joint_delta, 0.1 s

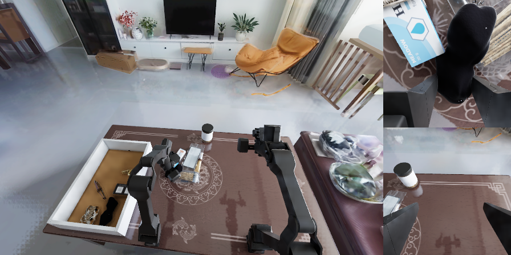R joints 0 70 74 -43 0 1, 357 -231 295, 77 0 -63, -2 -100 -2, 86. L joints -2 106 65 -44 5 47, 332 204 19, 7 -8 -99, -76 -65 0, 37. Camera -128 35 888, 70 5 -72, 5 -100 -1

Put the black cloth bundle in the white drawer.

L500485515474500500463
